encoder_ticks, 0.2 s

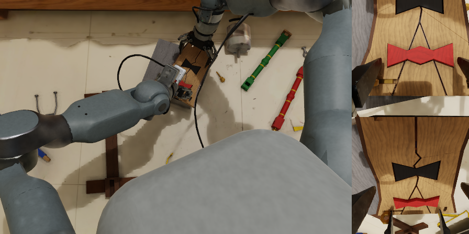R joints 21 60 -110 56 -147 -29 47, 470 -221 156, -22 32 -92, -82 -58 0, 101. L joints 1 -76 82 -83 -87 24 -26, 418 -143 138, 29 -41 -86, -82 -57 0, 89. Camera 93 13 1203, 20 -9 -98, -41 -91 0
2281,2736,798,2690,372,1721,2578,101,2064,1184,2986,1108,1053,2322,1749,89

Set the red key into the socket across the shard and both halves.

2281,2736,798,2690,372,1721,2578,101,2064,1185,2985,1104,1051,2322,1746,88
